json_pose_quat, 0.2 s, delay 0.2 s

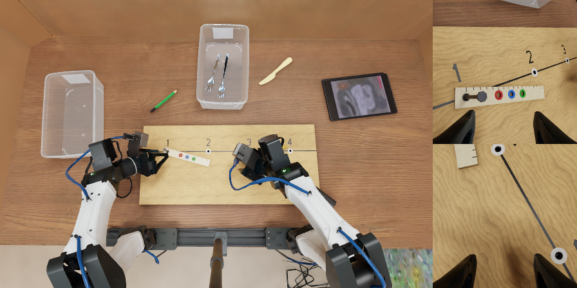R 249 -81 71, 19 48 -86, 89 -45 -5, 49. L 277 200 110, 42 -65 -64, -31 -76 57, 48. Camera 145 0 919, 20 2 -98, 0 -100 -2
{"right": {"position": [0.249, -0.081, 0.071], "rotation": [0.160, -0.824, -0.500, -0.212], "gripper": 0.049}, "left": {"position": [0.277, 0.200, 0.110], "rotation": [0.338, 0.902, -0.074, 0.260], "gripper": 0.048}}

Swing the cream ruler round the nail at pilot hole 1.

{"right": {"position": [0.235, -0.212, 0.084], "rotation": [0.106, -0.888, -0.421, -0.154], "gripper": 0.050}, "left": {"position": [0.295, 0.203, 0.112], "rotation": [0.227, 0.923, 0.302, 0.077]}}
